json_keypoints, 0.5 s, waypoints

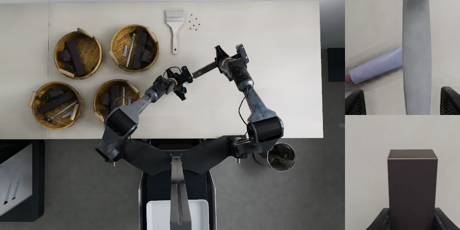R 390 -215 117, 35 7 -93, -84 -42 -34, 27. L 308 -36 37, 18 -35 -92, -90 -44 0, 53. Camera 110 2 1146, 4 1 -100, -3 -100 -1
{"right": {"points": [347.9, -223.6, 229.3, 409.4, -205.2, 125.2, 369.9, -225.1, 109.0]}, "left": {"points": [286.9, 6.7, 147.7, 275.4, -51.6, 37.3, 340.7, -19.8, 37.6]}}

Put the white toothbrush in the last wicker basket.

{"right": {"points": [347.8, -223.8, 229.2, 408.0, -206.0, 124.6, 371.2, -224.4, 109.5]}, "left": {"points": [315.9, -52.6, 208.3, 290.4, -82.7, 89.2, 356.4, -50.2, 89.5]}}
